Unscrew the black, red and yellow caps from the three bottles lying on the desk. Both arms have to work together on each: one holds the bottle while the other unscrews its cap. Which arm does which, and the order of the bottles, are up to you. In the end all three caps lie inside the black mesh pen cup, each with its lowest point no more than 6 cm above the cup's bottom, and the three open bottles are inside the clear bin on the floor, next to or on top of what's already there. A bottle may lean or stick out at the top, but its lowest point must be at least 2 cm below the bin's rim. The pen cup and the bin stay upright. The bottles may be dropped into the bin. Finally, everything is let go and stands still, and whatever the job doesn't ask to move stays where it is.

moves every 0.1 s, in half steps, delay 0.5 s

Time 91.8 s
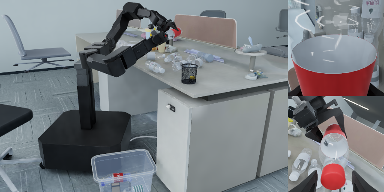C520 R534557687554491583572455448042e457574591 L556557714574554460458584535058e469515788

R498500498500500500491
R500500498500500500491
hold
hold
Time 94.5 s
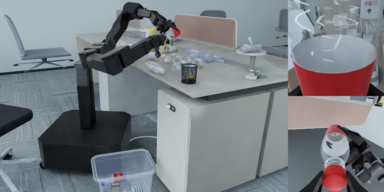C520 R532558685554492584418520554029e453572589 L555557714574554460458583536058e469515789

R494496497
R494496497
R494496497
R493496495
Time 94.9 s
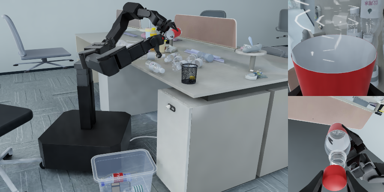C520 R531558680555492583422532555029e449572587 L556557714574554460458583536058e469515789

R496496496
R498498498
hold
hold
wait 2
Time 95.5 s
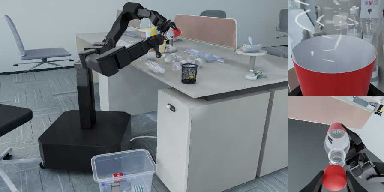C520 R530558680555492583423532555029e448572587 L556557714574554460458583536058e469515789

R505504491498498504490
R510508483497498508490
R529510455496500519490
R543514431495500529490
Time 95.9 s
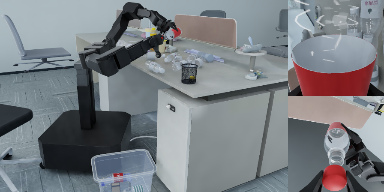C520 R530558680555492583423532554029e448572587 L556557714574554460458583536058e469515789

R570520406495506543490
R583528397494508555490
R596526399494518557490
R600524415494524561490
R588522434494530559490
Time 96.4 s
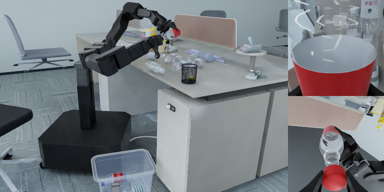C520 R529560678549500587416525548029e448572587 L556557714574554460458583536058e469515789

R586518435492538555490e539474530
R568518440489540551490e533472529
R567512447491544545490
R553506450486544540490
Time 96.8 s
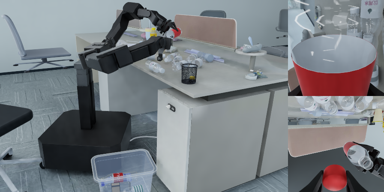C520 R543567656548528583416486553029e450568589 L556557714574554460458583536058e469515789

R551514446480546538490
R540518441476544535490
R536516440473544531490
R527516437471544529490
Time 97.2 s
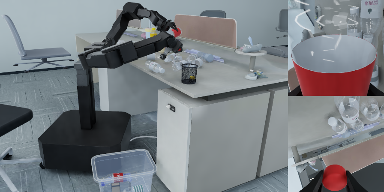C520 R555571644554551567443463574029e456563594 L556557714574554460458583536058e469515789

R521514437469542527490
R514510442470536523490
R511508449472532519490
R507504457476524517490
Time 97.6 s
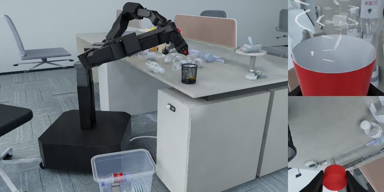C520 R563575629554576536487466593029e461553601 L556557714574554460458583536058e469515789

R507500467481518514490
R506496477487514507490
R505494487490510503490e511482527
R504494496494506503490e506484521
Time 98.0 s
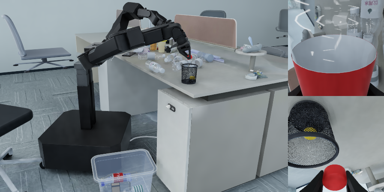C520 R565579616544590506517485597029e466547609 L556557714574554460458583536058e469515789

R506492501494502501490
R508496503
R506496501
R506496501
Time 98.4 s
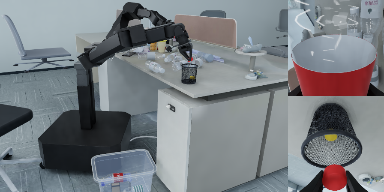C520 R564580611537593495527494596029e468544614 L556557714574554460458583536058e469515789

R504496502
hold
hold
hold
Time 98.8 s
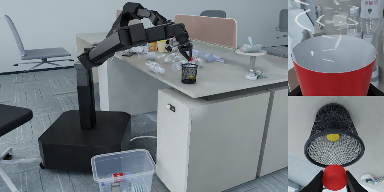C520 R565580611537593494527495596029e469543615 L556557714574554460458583536058e469515789

hold
R500504502
R500510500500502502490
R502524500501502506490
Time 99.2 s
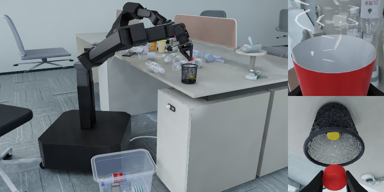C520 R565579611537593493528497596029e469543616 L556557714574554460458583536058e469515789

R504538502501502508490
R506554501501504512490
R506568499501506514490
R510562497501506514490
R510554497503504512490
R510542497503504506490
R506538497
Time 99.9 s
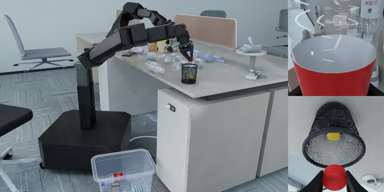C520 R566582611535593492529498596029e471544617 L556557714574554460458583536058e469515789

R504528500
R502524500
R502516500
R500514502
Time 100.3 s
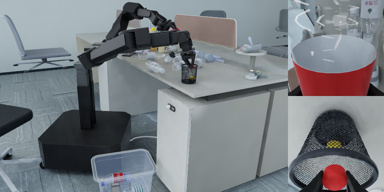C520 R568592610527596491533500594029e476548619 L556557714574554460458583536058e469515789

R500512502
R500512502
R500512502502500504514
R498512502502500504508
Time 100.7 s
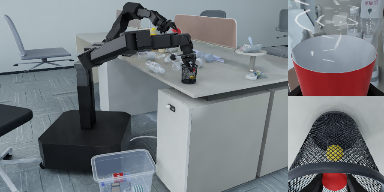C520 R568595610527596491533500594029e477549619 L556557714574554460458583536058e469515789

R500508502500500502505
R500504502
R498504502
R498504502
hold
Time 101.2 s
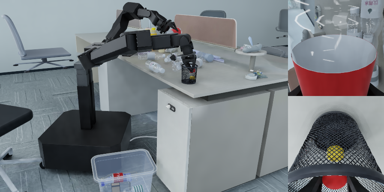C520 R568595610526596491534499594034e477549619 L556557714574554460458583536058e469515789

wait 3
R498490500
R498478500498498498500
R496448500497500494500
R490422503497500490500
R489416507500500484500
R485432512506500485500
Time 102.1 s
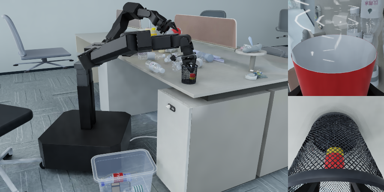C520 R568596610525596491534500594037e477549619 L556557714574554460458583536058e469515789

R482460522520498482500
R476472519532502477500
R461478526544502477500
R456478543552502478500
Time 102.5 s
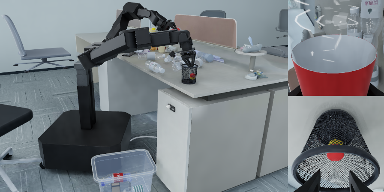C520 R567588610529595490534499594037e475547619 L556557714574554460458583536058e469515789

R451482551554500482506
R450486556557500488506
R447496554560500494510
R447496552560502496507
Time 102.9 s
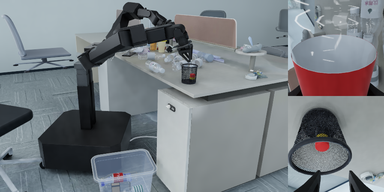C520 R564581617542590510535474590037e466546611 L556557714574554460458583536058e469515789

R445488552558504500505
R443484554559504502500
R446480558559504504500
R445482554557504510500
